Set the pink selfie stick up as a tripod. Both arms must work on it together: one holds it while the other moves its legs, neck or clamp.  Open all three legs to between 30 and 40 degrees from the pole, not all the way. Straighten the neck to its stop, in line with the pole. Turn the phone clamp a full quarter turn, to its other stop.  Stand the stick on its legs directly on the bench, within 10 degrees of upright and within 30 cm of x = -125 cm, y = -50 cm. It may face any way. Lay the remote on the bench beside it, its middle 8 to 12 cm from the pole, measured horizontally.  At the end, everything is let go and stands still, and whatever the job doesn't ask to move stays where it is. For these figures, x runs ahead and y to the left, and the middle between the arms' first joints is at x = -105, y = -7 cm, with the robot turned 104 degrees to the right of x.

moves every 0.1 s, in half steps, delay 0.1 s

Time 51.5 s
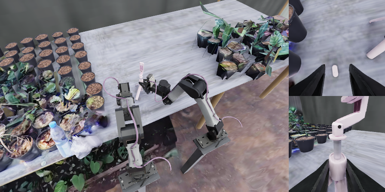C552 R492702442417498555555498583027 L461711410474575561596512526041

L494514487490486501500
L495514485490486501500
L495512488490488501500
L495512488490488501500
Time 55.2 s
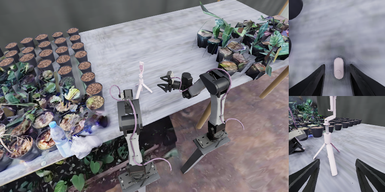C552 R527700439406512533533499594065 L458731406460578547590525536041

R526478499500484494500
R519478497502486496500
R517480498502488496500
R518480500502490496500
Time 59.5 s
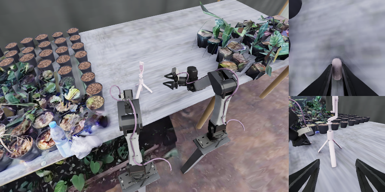C552 R533696440404516522522498597065 L458732406460579546590525535016

L500496503
L500498503
hold
L500496503
L500496503
hold
L500498503
L503466503
L504434505
L529422512
L553422528508500501490
L551452525506498500490
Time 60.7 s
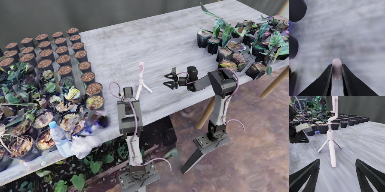C552 R533697440404516522522498597065 L463721407461579547591525533016

L558482519
L560496517500494500490
L547498518503492500490
L558502524503494500490
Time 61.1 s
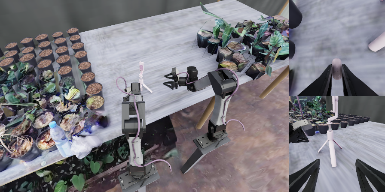C552 R533697440404516522522498597065 L473718410462579548591524532016

L563512525501492502490
L548516519501492502490
L558516521501494502490
L561514522501492502490
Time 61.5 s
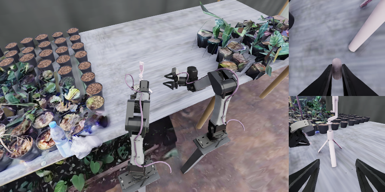C552 R533697440404516522522498597065 L483718412463579548592524532016

L548512525501492502490
L558514524501492502490
L557518520501492502490
L548520519500492503490
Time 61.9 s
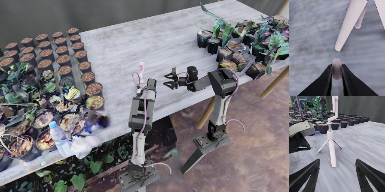C552 R533697440404516522522498597065 L492718416462579548591524533016

L537536513500494503490
L519548510500492503490
L509554508500492503490
L506552510503494503490
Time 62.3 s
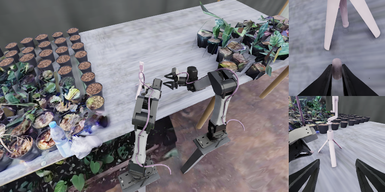C552 R533697440404516522522498597065 L497722416462580546591525533016

L510538515505496503490
L507532515507496502490
L505534512505496503490
L502538509504496502490
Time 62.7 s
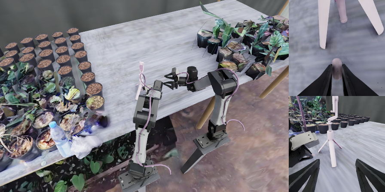C552 R533697440404516522522498597065 L499725417462580546591524534016

L501540507
L501540504
L500542503
L500540500
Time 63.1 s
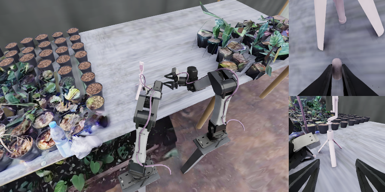C552 R533697440404516522522498597065 L499726418462579547591524534016

L499538498
L499532498
L499530498
L499530498
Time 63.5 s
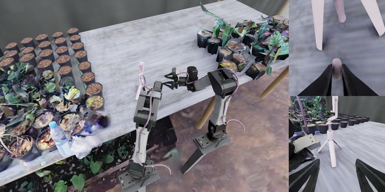C552 R533697440404516522522498597065 L499727418462579547591524534016

L499530498
L500528497
L500516497
hold
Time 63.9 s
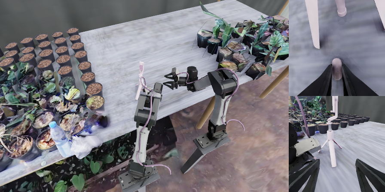C552 R533697440404516522522498597065 L499731417460579546590525535016

L498496504
L498496504
hold
hold
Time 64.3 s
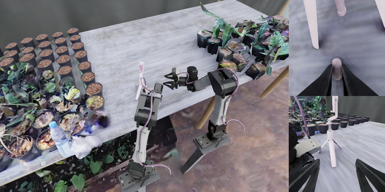C552 R533697440404516522522498597065 L499731418460579547590525535016

hold
L500498500500500500524
L500498500500500500524
L500498500500500500520
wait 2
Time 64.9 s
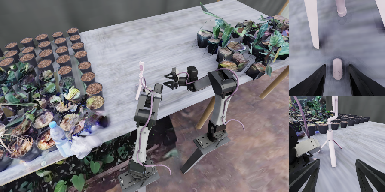C552 R533697440404516522522498597065 L499731418460579547590525536039

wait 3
L500480500
L502462499
L504436486
L506410476
L514384461
L519374449506500498500
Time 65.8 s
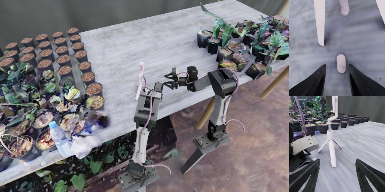C552 R533697440404516522522498597065 L499724415460579545590526535039

L515412456
L503456466
L493492477495498504500
L490502482495498504500
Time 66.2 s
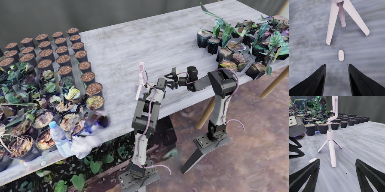C552 R533697440404516522522498597065 L502712411461579548591523535039

L491500487
L494498490
L495494494
L497490497
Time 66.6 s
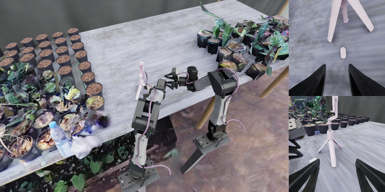C552 R533697440404516522522498597065 L501714409460579546590525535039

L497488500
L500490500
L501492502
L501496502
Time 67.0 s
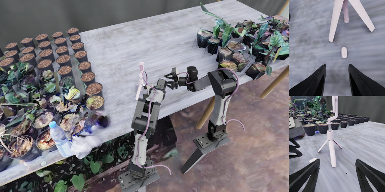C552 R533697440404516522522498597065 L501712409460579547590525535039

hold
hold
hold
hold
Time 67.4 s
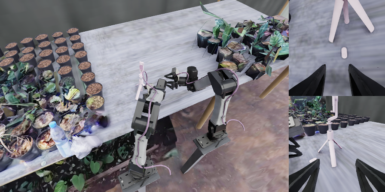C552 R533697440404516522522498597065 L501712409459579547590525536039

hold
hold
hold
hold
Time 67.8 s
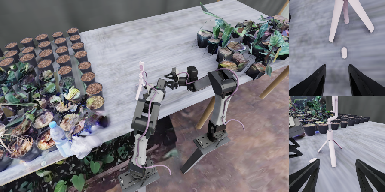C552 R533697440404516522522498597065 L501712409459579547590525536039

hold
hold
hold
hold
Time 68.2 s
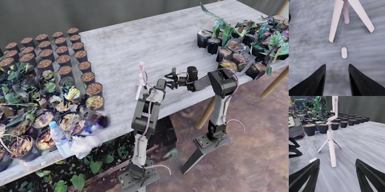C552 R533697440404516522522498597065 L501712409459579547590525536039

done
